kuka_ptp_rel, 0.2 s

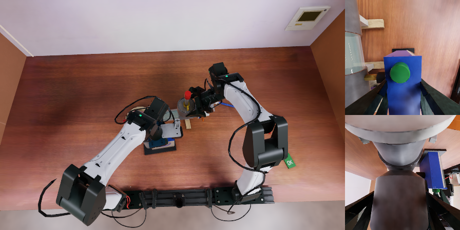R joints 10 112 86 -58 -50 97, 355 -50 144, -8 76 -64, -99 -11 -1, 74. L joints -33 90 64 -55 13 50, 234 55 111, 0 -26 -97, -99 -11 2, 42. Camera 37 15 903, 35 0 -94, -4 -100 -1

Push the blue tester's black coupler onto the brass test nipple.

R: GRIP(63.4)
L: PTP_REL {A1 0.25, A2 0.25, A3 0.61, A4 0.23, A5 -0.91, A6 0.35}
L: GRIP(30.1)
